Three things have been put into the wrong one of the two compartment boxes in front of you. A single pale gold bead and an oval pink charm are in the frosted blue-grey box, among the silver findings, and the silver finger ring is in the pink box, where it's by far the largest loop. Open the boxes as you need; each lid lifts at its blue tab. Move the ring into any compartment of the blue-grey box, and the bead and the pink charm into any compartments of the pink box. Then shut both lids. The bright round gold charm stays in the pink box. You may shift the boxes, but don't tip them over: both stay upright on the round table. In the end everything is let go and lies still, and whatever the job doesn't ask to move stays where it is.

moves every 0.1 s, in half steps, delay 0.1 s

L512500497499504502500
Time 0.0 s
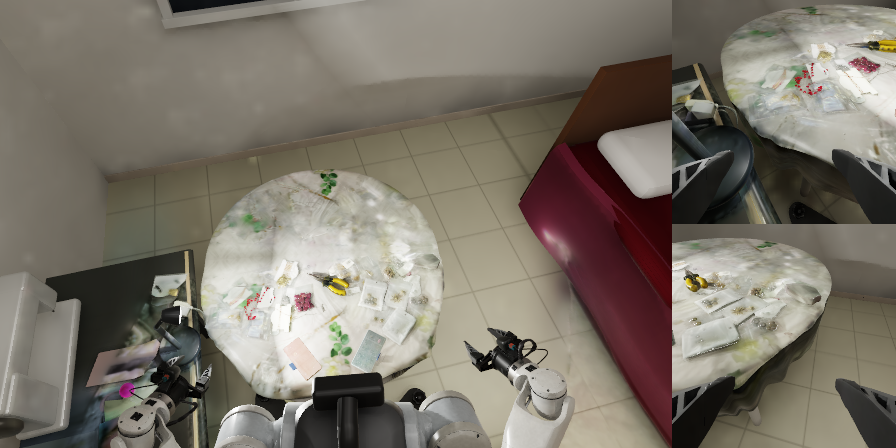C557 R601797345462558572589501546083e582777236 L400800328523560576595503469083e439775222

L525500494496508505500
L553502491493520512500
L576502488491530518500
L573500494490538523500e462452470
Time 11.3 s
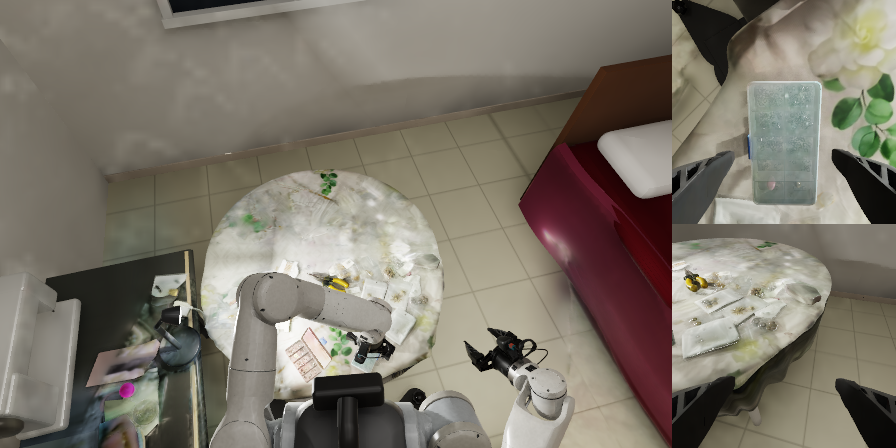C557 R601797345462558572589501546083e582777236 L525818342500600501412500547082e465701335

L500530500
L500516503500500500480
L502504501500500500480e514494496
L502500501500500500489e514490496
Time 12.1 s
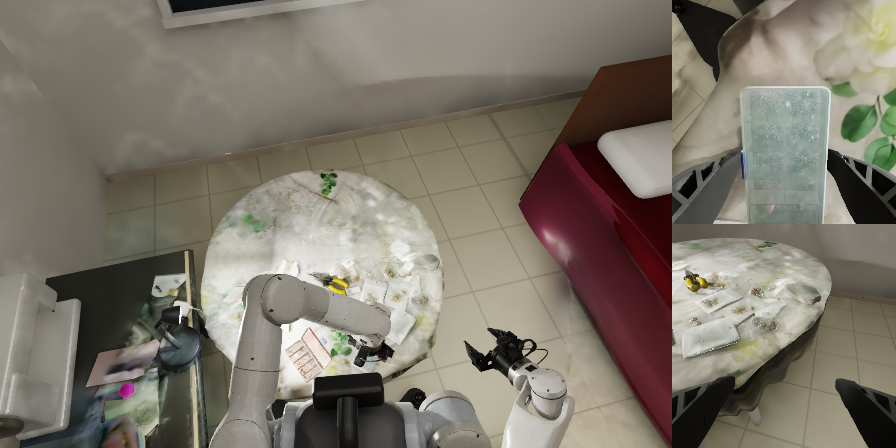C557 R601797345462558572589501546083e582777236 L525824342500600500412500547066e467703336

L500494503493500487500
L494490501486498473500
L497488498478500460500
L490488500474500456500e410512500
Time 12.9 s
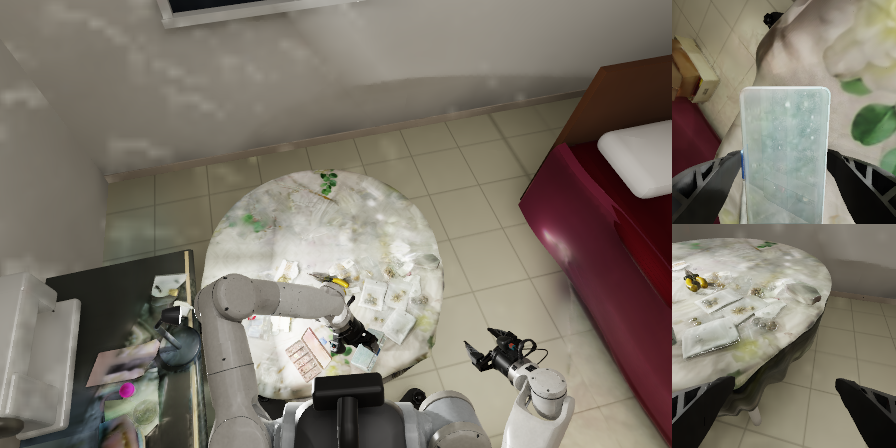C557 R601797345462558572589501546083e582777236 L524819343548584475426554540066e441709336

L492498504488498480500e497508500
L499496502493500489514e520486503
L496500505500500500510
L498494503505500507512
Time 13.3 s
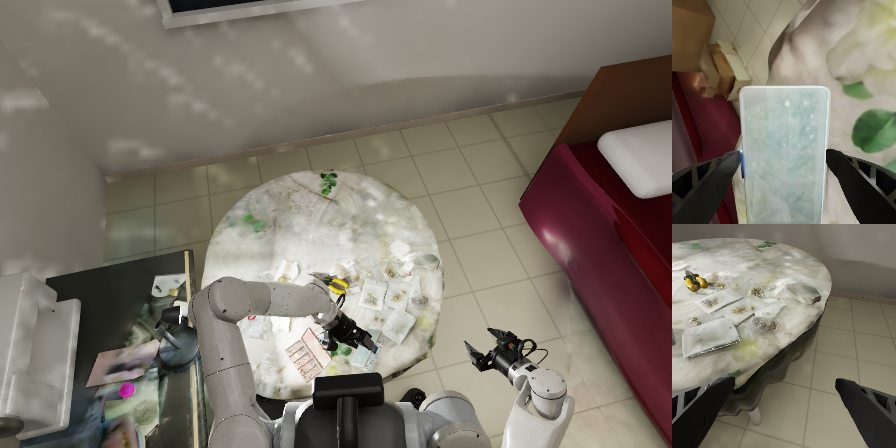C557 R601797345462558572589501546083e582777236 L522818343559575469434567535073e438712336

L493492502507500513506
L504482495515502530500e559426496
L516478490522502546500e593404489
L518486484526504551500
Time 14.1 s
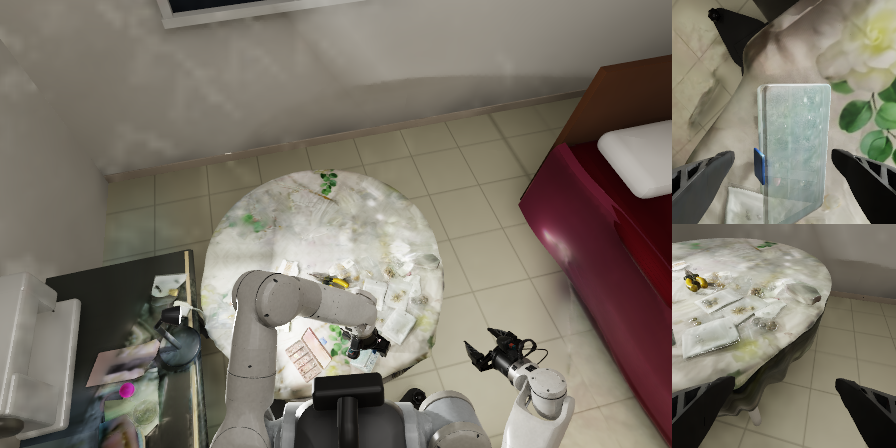C557 R601797345462558572589501546083e582777236 L524816342510599495412511546082e467692332

L490528510507502513500e503536515
L483520509502498507500
L487502507
L483488509
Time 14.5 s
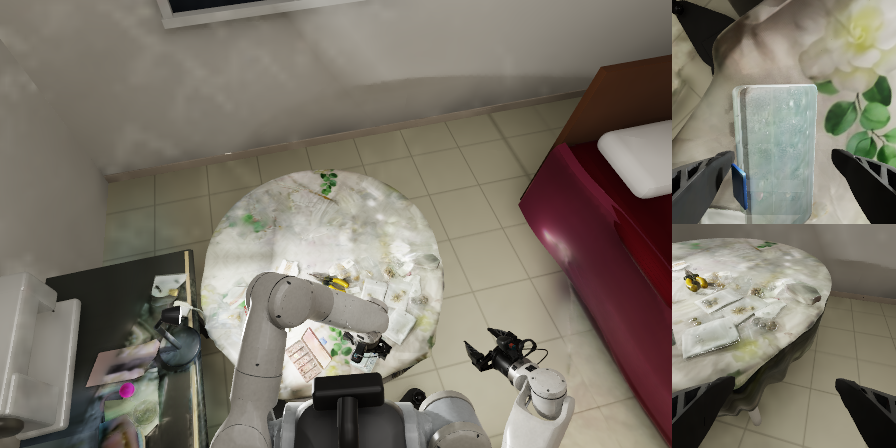C557 R601797345462558572589501546083e582777236 L522821343500600500411500546082e472696332

L484478508e463494504
L480470509e456490504
L477468507
L470468512
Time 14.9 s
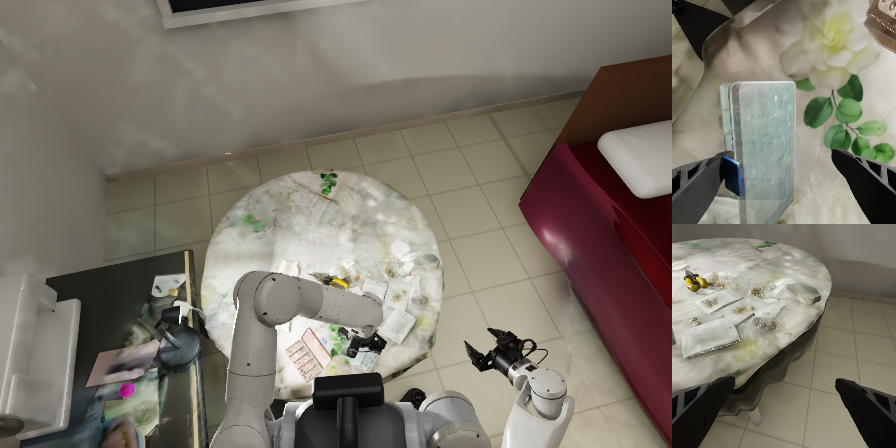C557 R601797345462558572589501546083e582777236 L519816346499600501411499546082e466694333

L468472515
L464478517
L461484517
L459494516
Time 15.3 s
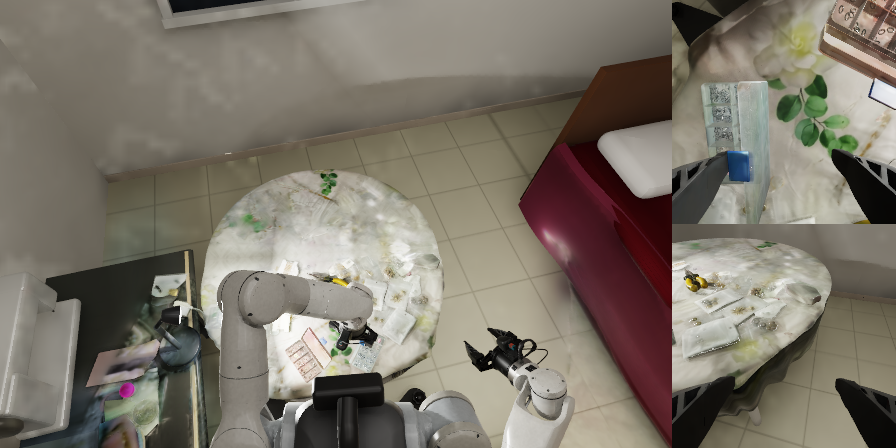C557 R601797345462558572589501546083e582777236 L512811349499600501411499546082e459689331

L458500518
L463506514
L472508513
L486506504
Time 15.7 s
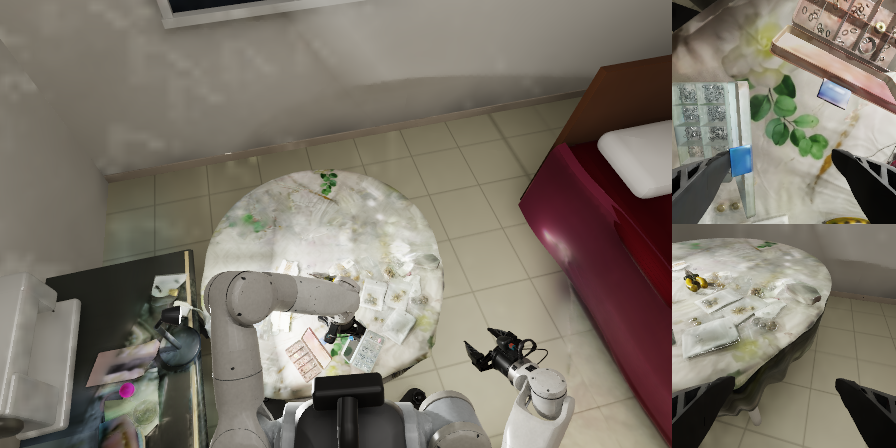C557 R601797345462558572589501546083e582777236 L503810354499600501411499546082e453689330

L496502499e488506503
Le490504503
hold
hold
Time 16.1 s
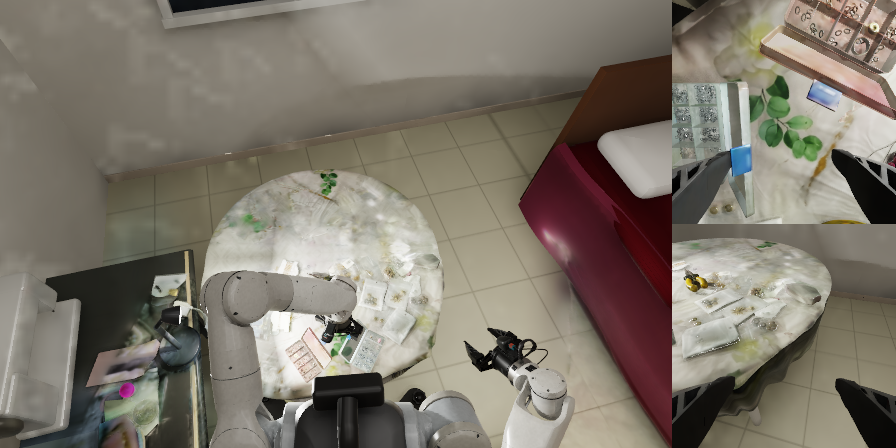C557 R601797345462558572589501546083e582777236 L502811354499600501411499546082e451690331

hold
L502490497
L507480495
L515468497501500498460
L521464496500500500460
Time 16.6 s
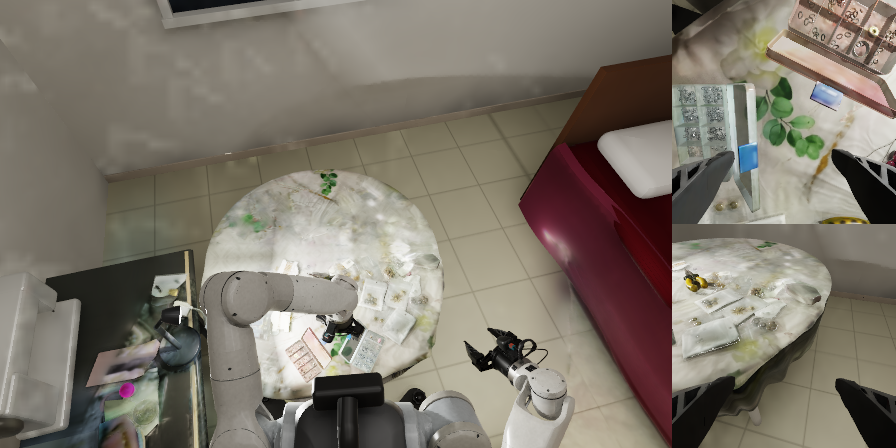C557 R601797345462558572589501546083e582777236 L503809354499600500411499546082e451689330

L542478502500502500460
L558496510500502500464
L577506512500500500476
L590508515501498498490
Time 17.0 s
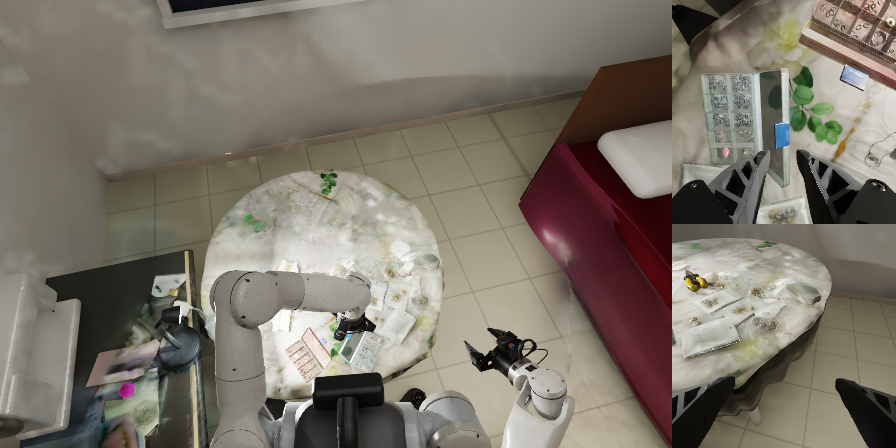C557 R601797345462558572589501546083e582777236 L513805354499600500412500547019e458688330

L576516514e548540517
L554522512e532544518
L531542506
L516554502
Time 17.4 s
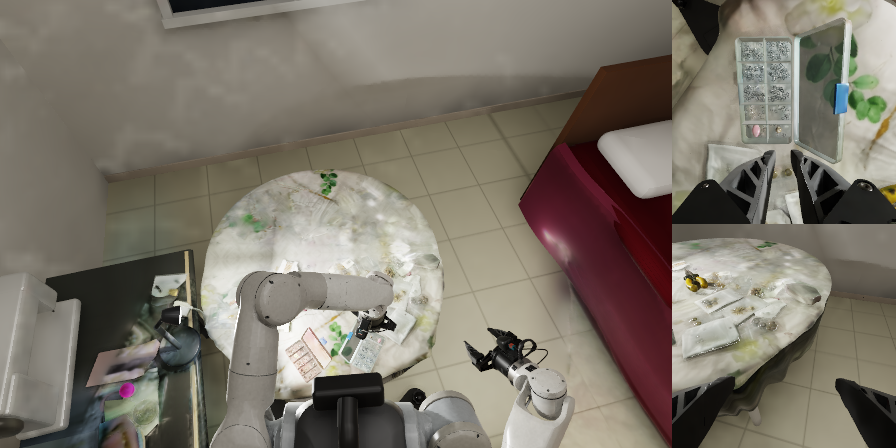C557 R601797345462558572589501546083e582777236 L526809356500600500412500547013e467695333

L502548504
L500532503
L500516503
L499506502
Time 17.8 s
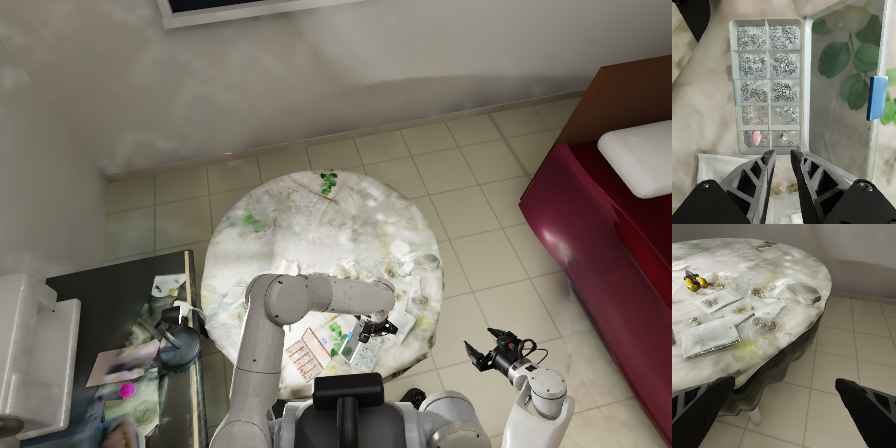C557 R601797345462558572589501546083e582777236 L528817356500600500412500547013e470701335

hold
hold
L497510498
L495520493
L496524492
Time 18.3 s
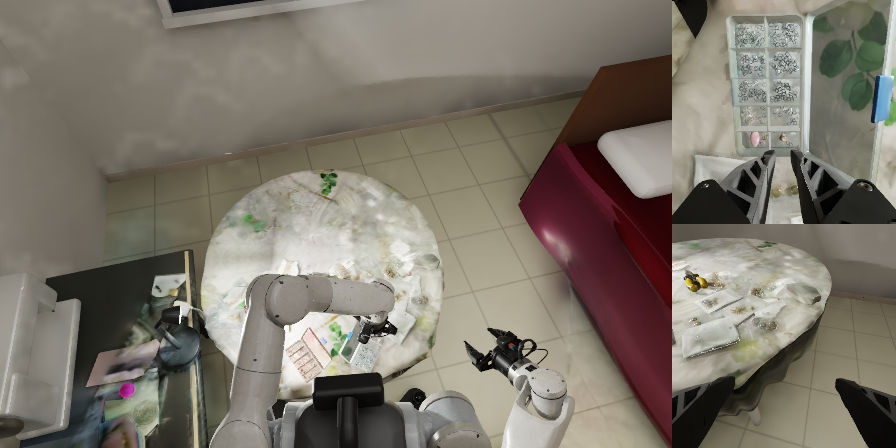C557 R601797345462558572589501546083e582777236 L527819356500600501411500546013e470702335

L498524496
L498520499
L499518502
L502516501
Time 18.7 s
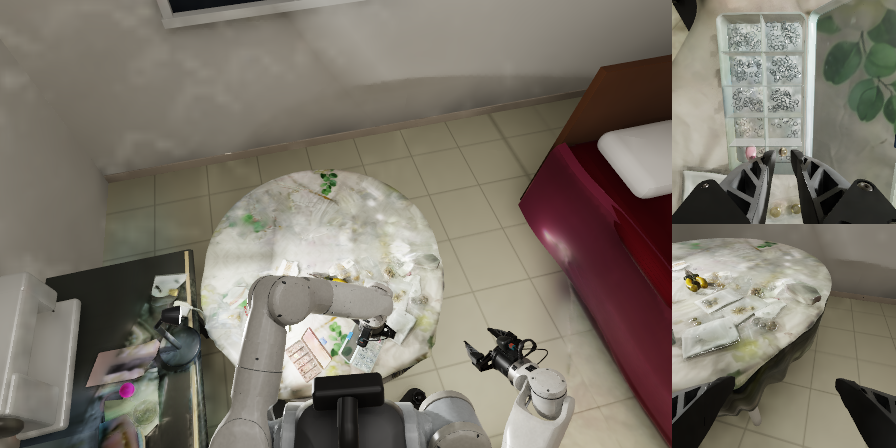C557 R601797345462558572589501546083e582777236 L527823355500600500411500546013e470705336

L500514500
L499508502
hold
hold
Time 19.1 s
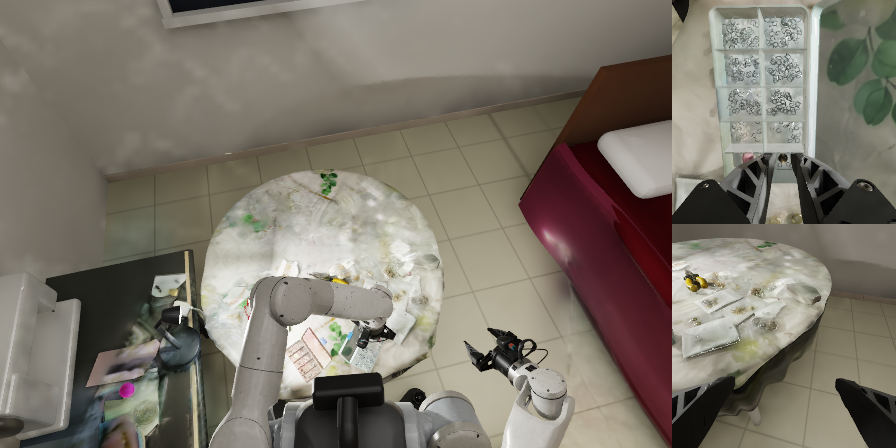C557 R601797345462558572589501546083e582777236 L527825354500600500411500546013e471707336

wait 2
L500504500
L500506497
L500506497502500501494
L498502499500500500494
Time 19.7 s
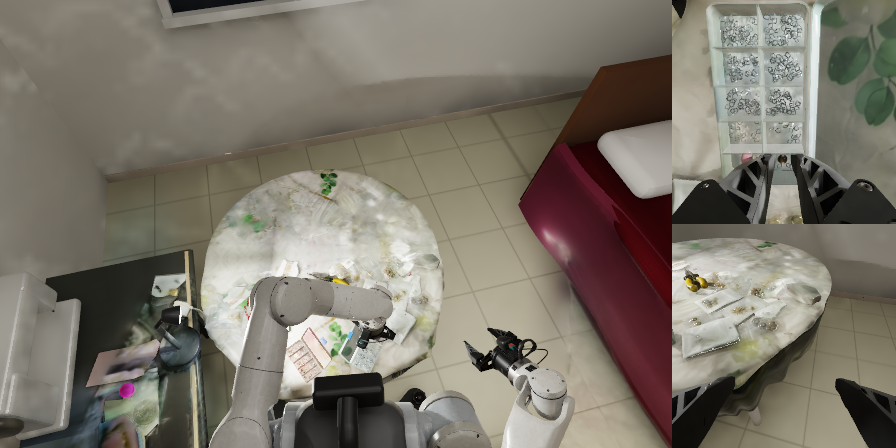C557 R601797345462558572589501546083e582777236 L527826355500600501411500546011e471707336

hold
hold
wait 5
L500490500
L500478500
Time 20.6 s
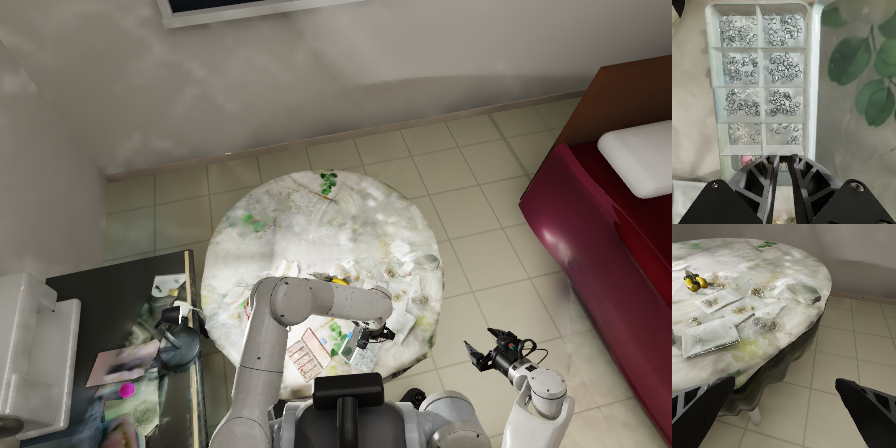C557 R601797345462558572589501546083e582777236 L527826354500600500411500546006e471707336

L502462501
L500452500
L490446497502492501500
L479444494502484501500
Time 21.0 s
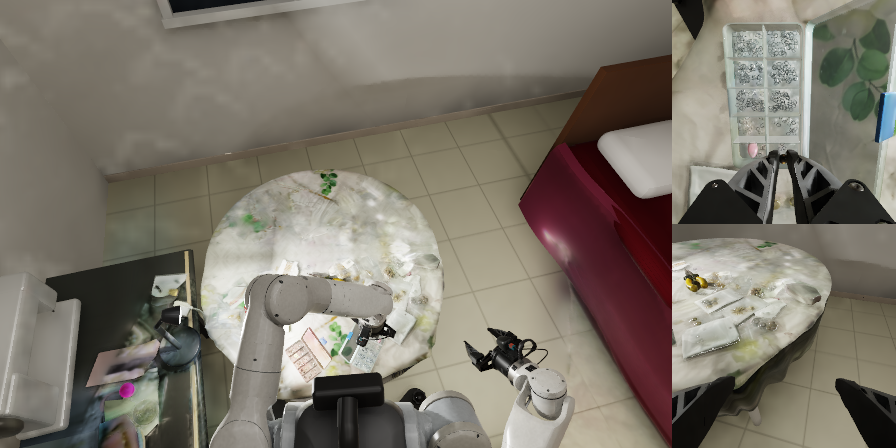C557 R601797345462558572589501546083e582777236 L526818354500600500411500545006e468701335

L460432489500474500500
L447420483500466500500e429440477
L432430479502460501500e419444474
L426444472500454500500
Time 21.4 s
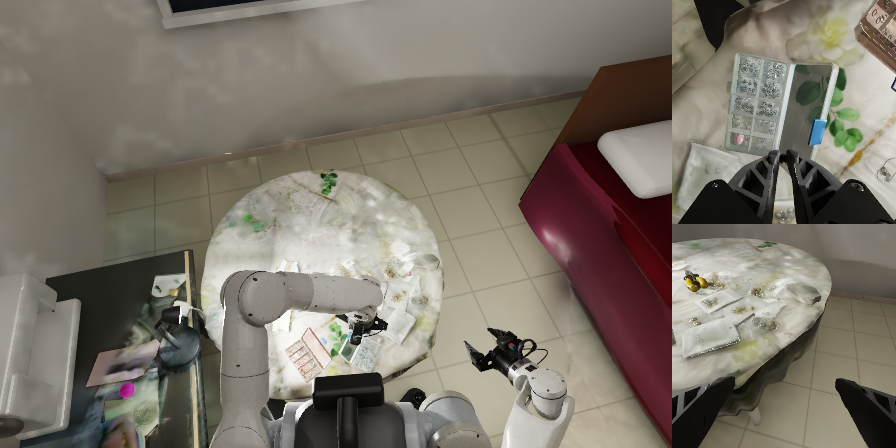C557 R601797345462558572589501546083e582777236 L516804352500600500403499524006e458690331

L411468468500446500500
L402488469502442501500
L402508463499444502500
L409518466500446500500e419506477
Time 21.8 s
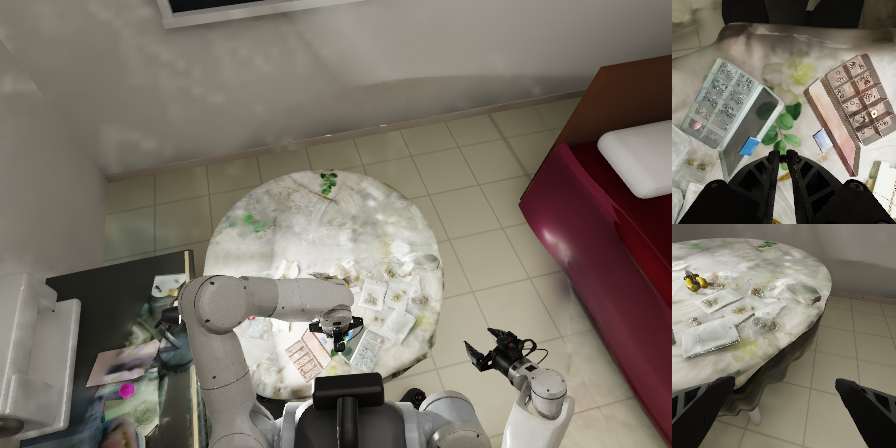C557 R601797345462558572589501546083e582777236 L498799346500600500401500483006e441684325

L417544470500450500500e431526491
L427564470497454500500
L440568473497464500500
L454564481499472502500
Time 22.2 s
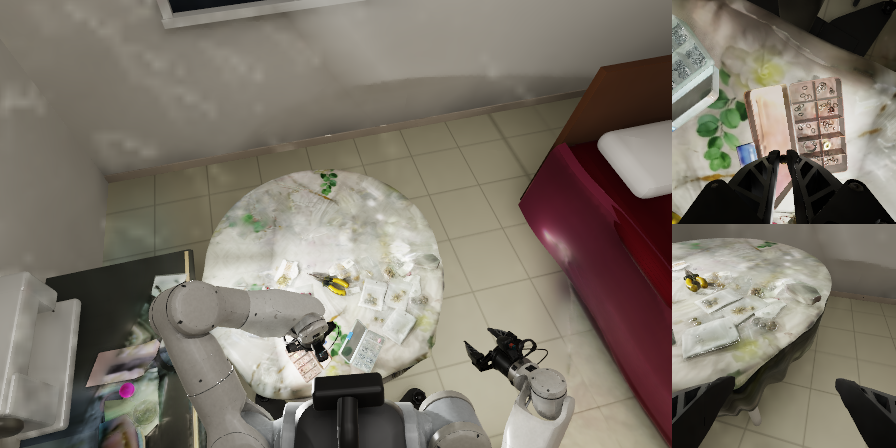C557 R601797345462558572589501546083e582777236 L482809341500600501413500450006e428688323

L469544488499482502500
L481528492500488500500
L493512499500494500500
L497504498
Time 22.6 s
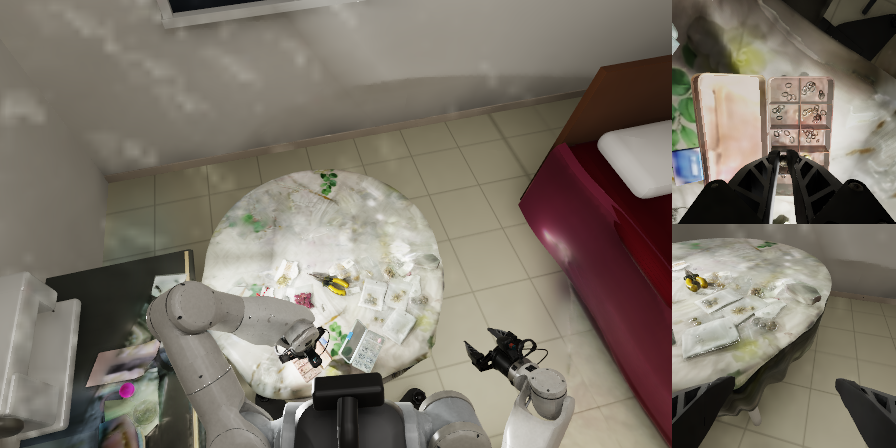C557 R601797345462558572589501546083e582777236 L476817338499600500420500440006e425693324

Le493504499
hold
hold
hold
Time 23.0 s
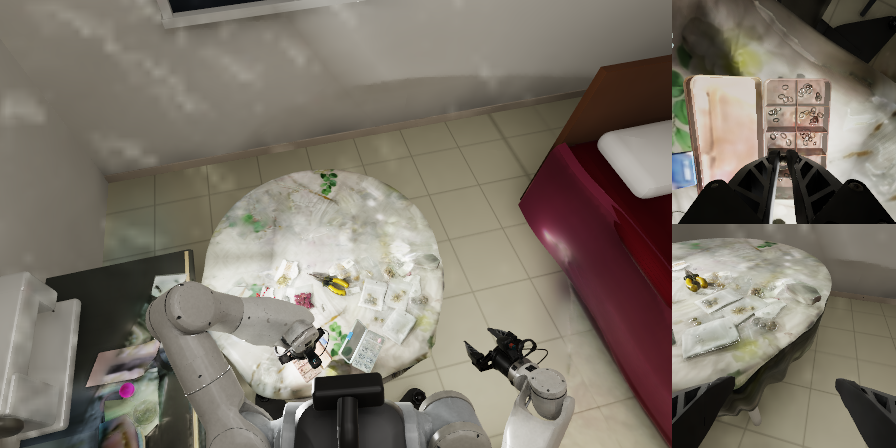C557 R601797345462558572589501546083e582777236 L476817338499600500420499440006e425694324

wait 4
L504510498
L509518495500504500500
L509524495
L504524498
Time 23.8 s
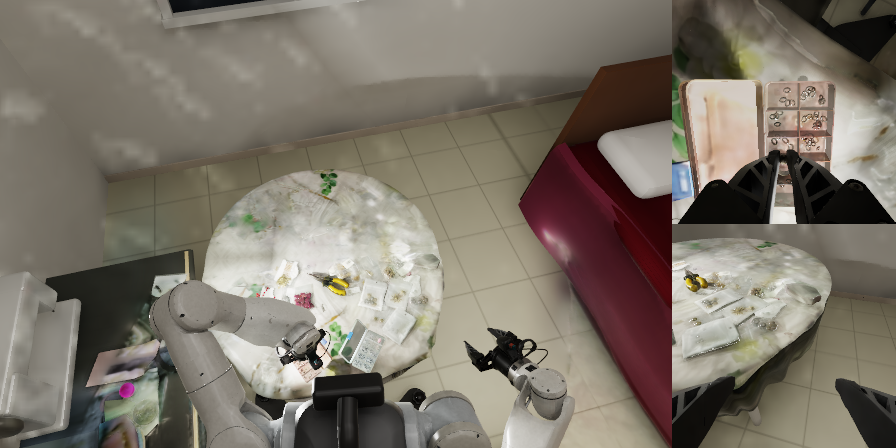C557 R601797345462558572589501546083e582777236 L477819338499600500420499440006e426696326

L500524500
L497522500
L497518500
L498514499
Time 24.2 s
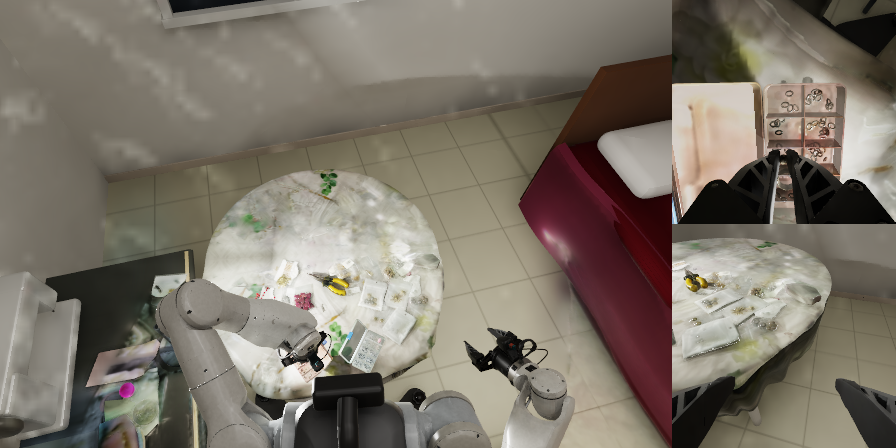C557 R601797345462558572589501546083e582777236 L477824338499600500419499441006e427699328

L500510500500500500507
L500506500500500500507
L500502500500500500505
hold
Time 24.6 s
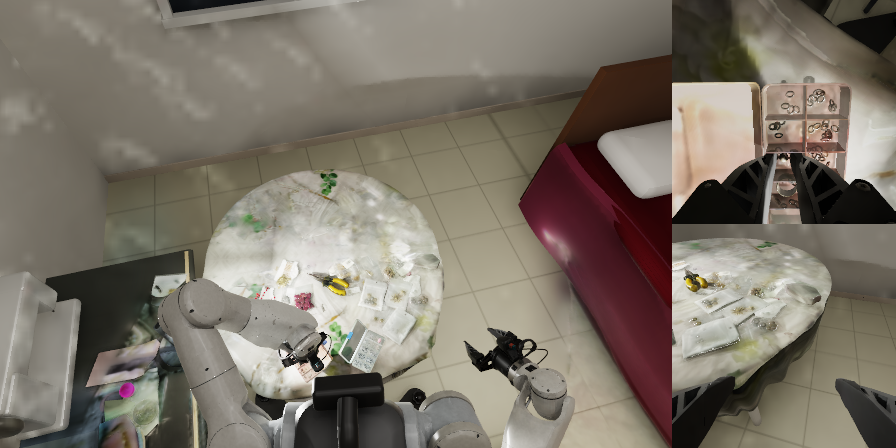C557 R601797345462558572589501546083e582777236 L477825338499600500420499441012e427700329

hold
hold
L498488499
L498474499
L497460500502500497509
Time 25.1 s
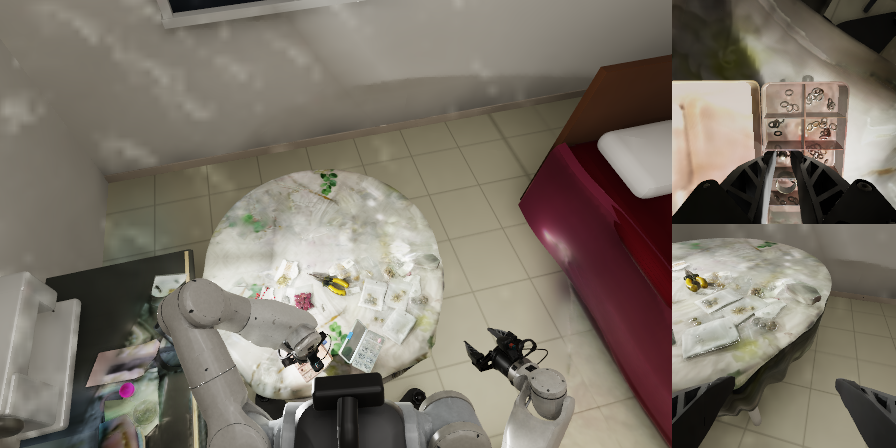C557 R601797345462558572589501546083e582777236 L477824338499600500420499440013e427699328

L498454503504500495509
L488472516510500487493
L480492528516500477489
L478502521513500480493
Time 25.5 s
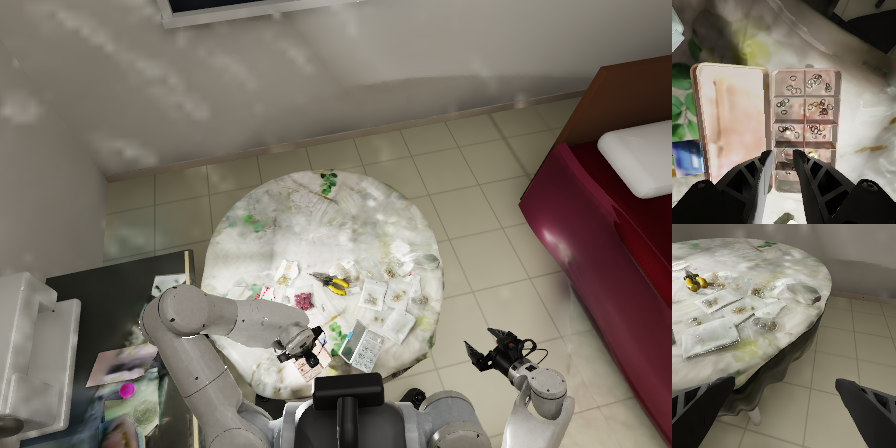C557 R601797345462558572589501546083e582777236 L475818341507600506420509441014e421694322

L483502515510500485500
L492500507505500491500e472510480
Le485506490
L502498497
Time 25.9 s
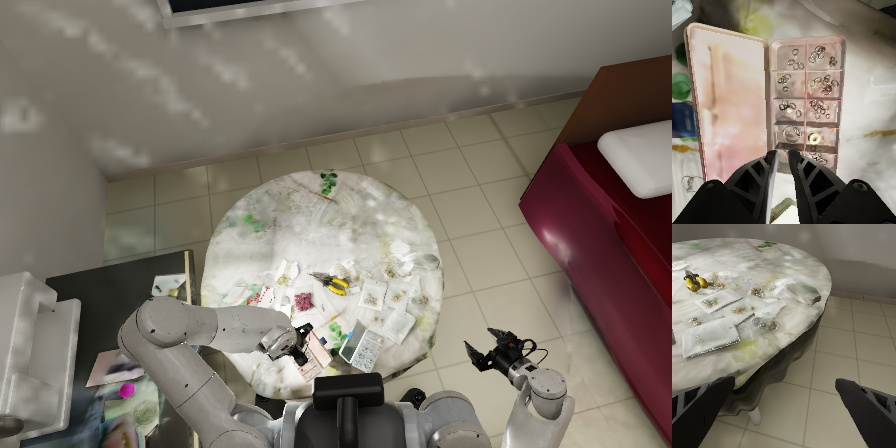C557 R601797345462558572589501546083e582777236 L472818345516598513421520442009e412696317

L502500497
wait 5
L504502495
L506506492
L509510492
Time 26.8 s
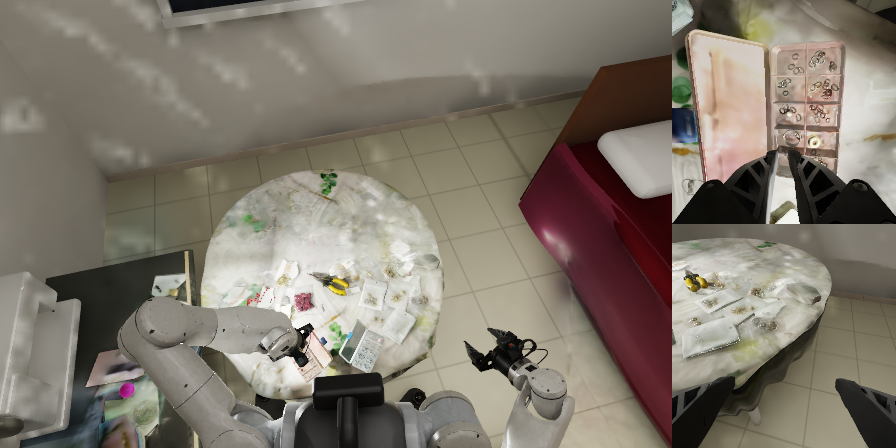C557 R601797345462558572589501546083e582777236 L472818344516598512421520442009e412696317

L511510493
L507514498
L504520501
L502520507
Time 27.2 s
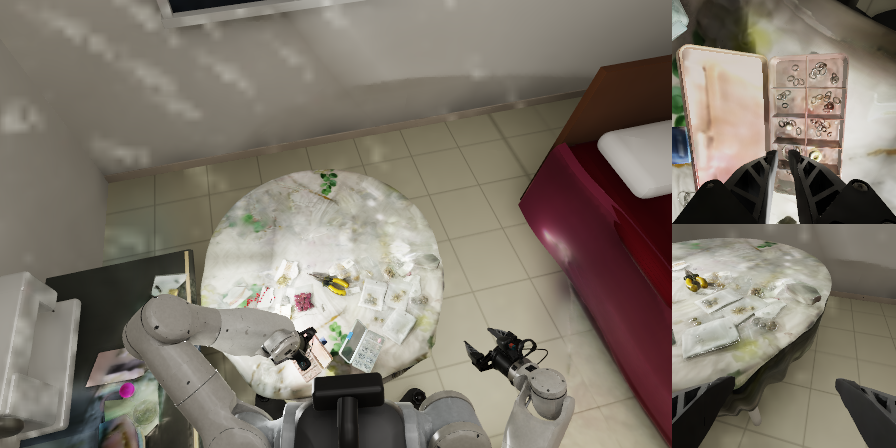C557 R601797345462558572589501546083e582777236 L474821342516598512421520442009e413698319

L502518507
L501516506
L499514504
L499510504
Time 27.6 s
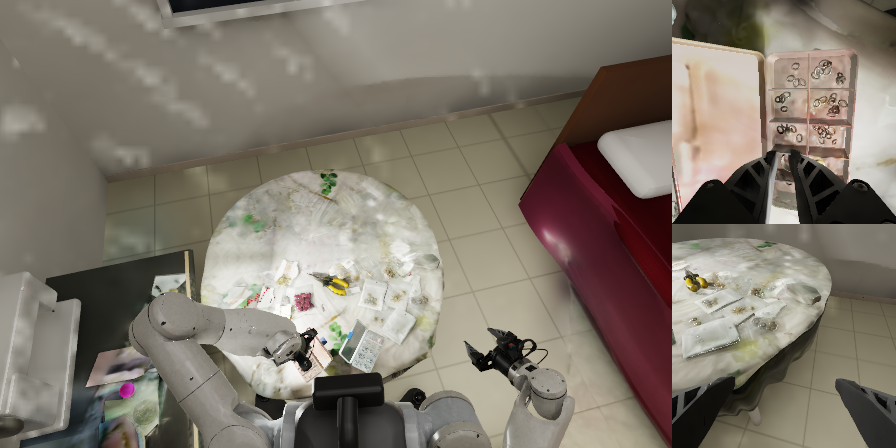C557 R601797345462558572589501546083e582777236 L475824342516598512421520442009e415701321

L499508504
L499506504502500501491
L499502504502500501491
hold
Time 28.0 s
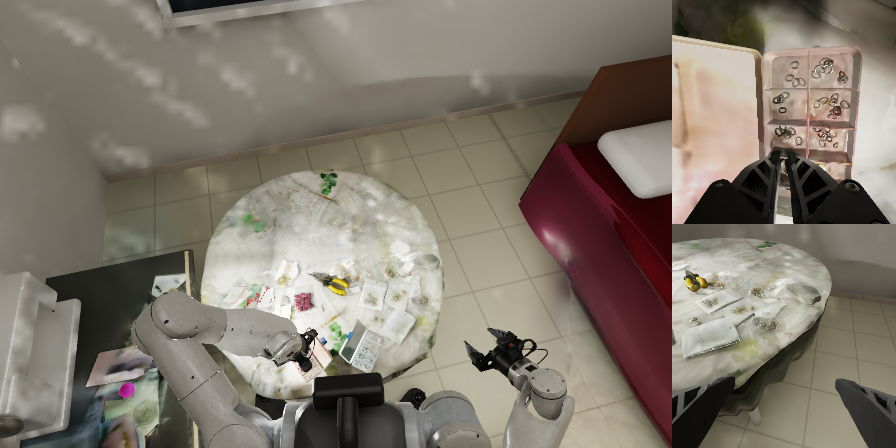C557 R601797345462558572589501546083e582777236 L475826342516598512421520442003e415702322

hold
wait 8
L500488500
L502478501
L506462499
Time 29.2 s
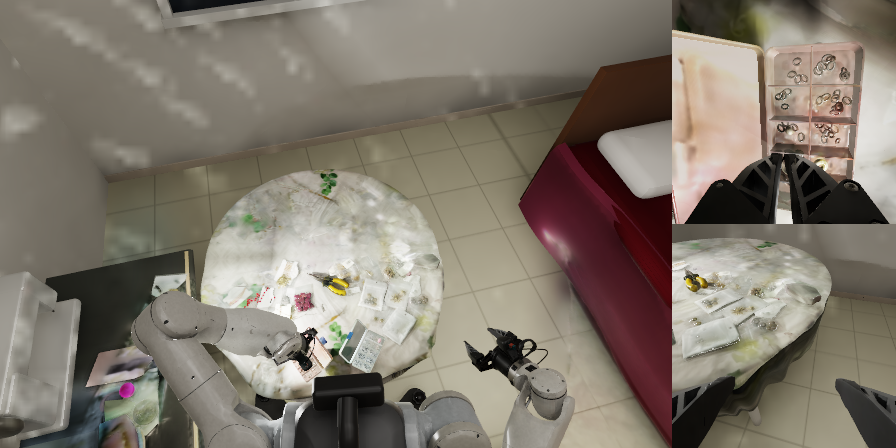C557 R601797345462558572589501546083e582777236 L474824343515598513421520442002e415701321

L507452498
L520446501500510500499
L531444499500518500499
L553432501499528502499
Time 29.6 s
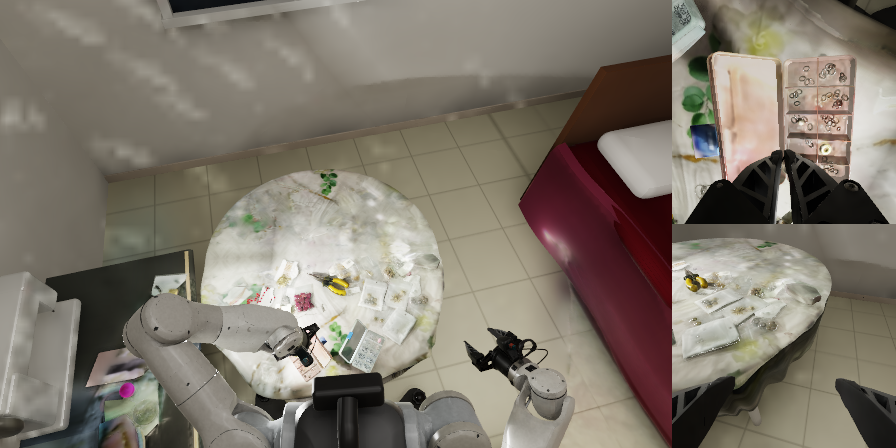C557 R601797345462558572589501546083e582777236 L476816344515598512420520443002e414696318

L566422501499536502499
L579436507500544503499e540474514
L586458507501546506499e553490529
L599480507501554506499
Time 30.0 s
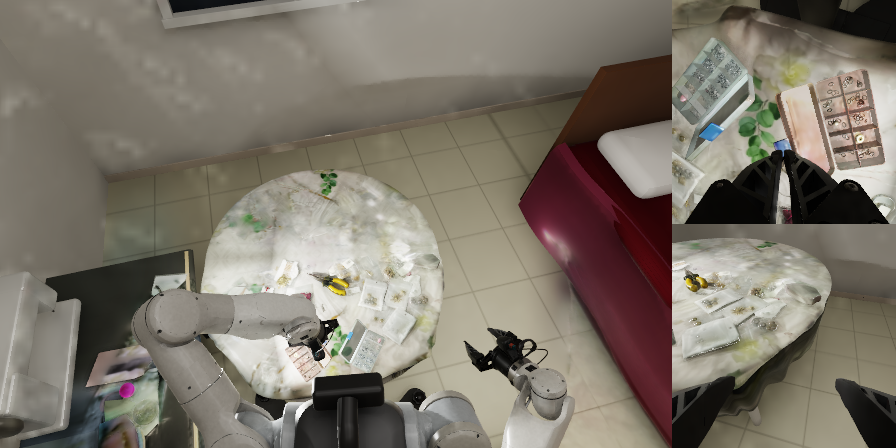C557 R601797345462558572589501546083e582777236 L491802344516599507406517469002e423688320

L608494509501558506499
L605506509499556504499
L601510511499556504499
L589534510499550504499
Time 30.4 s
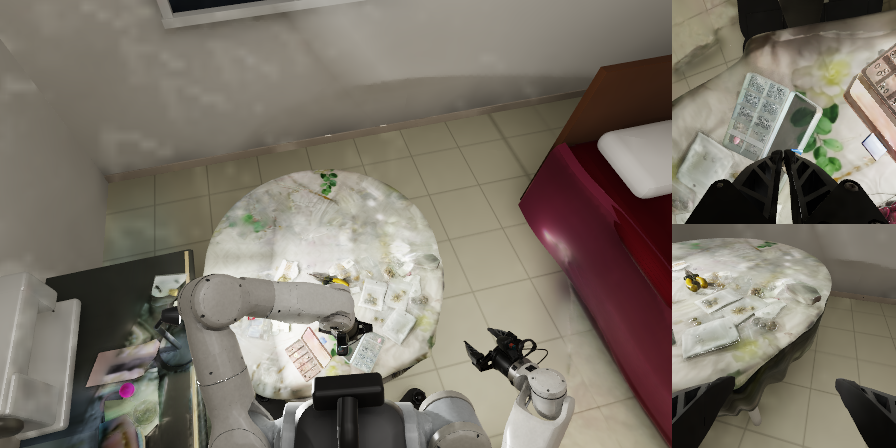C557 R601797345462558572589501546083e582777236 L513801345513599500401513511002e442690329

L582554509500544503499
L565564505500534503499e572562529
L553562507500526503499e562558521
L534546502499516502499
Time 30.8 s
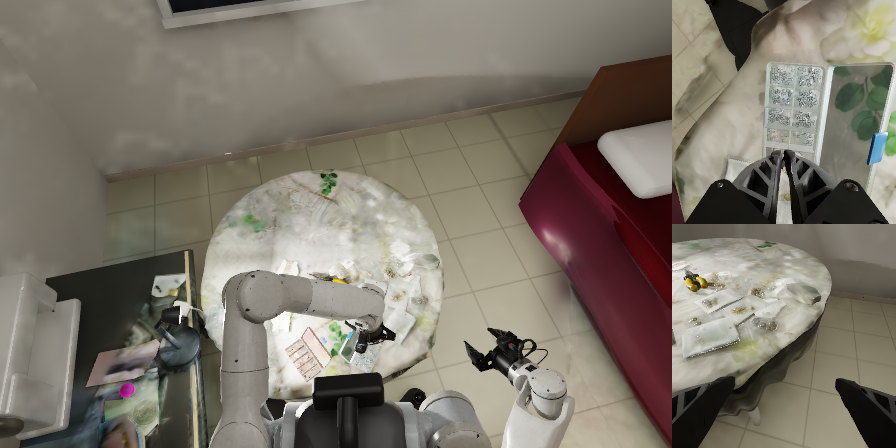C557 R601797345462558572589501546083e582777236 L528812347510599497409510540002e459699335

L519528502499510502499
L506512502
L501504498e510494497
Le505492497
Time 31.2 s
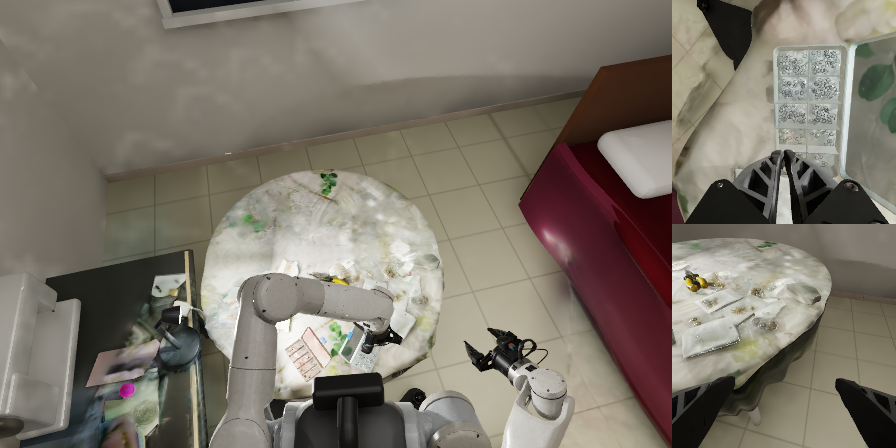C557 R601797345462558572589501546083e582777236 L532817347509599496412510546002e465704337

hold
hold
hold
L495504496
L493506492
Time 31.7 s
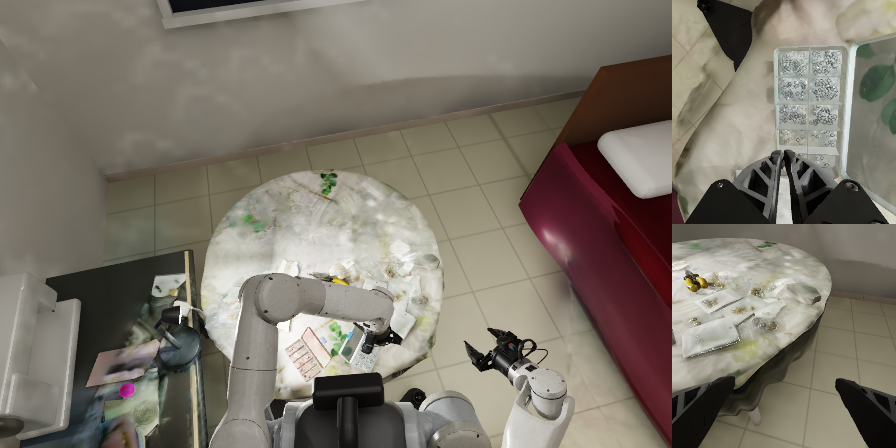C557 R601797345462558572589501546083e582777236 L532817347509599496412510546002e465704336

L492510488
L493512487
L495520491e512496497
L499524494e520500498
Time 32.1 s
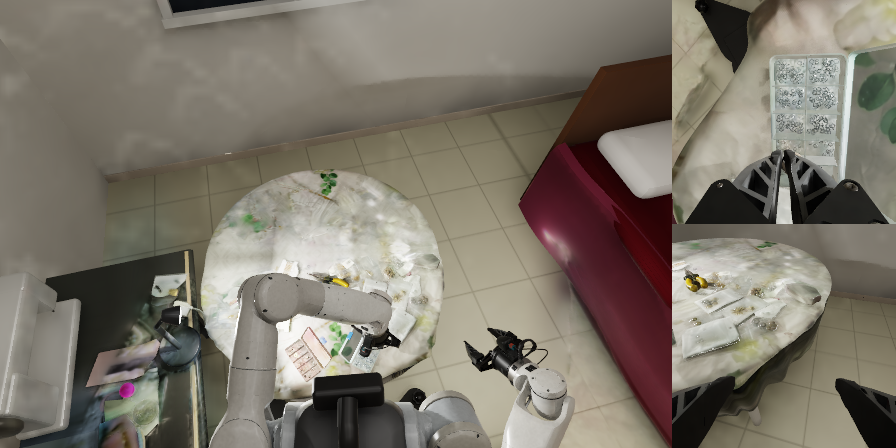C557 R601797345462558572589501546083e582777236 L531819345509600496412510546002e465704336

L500522500
L500522503
L500518500
L501514498
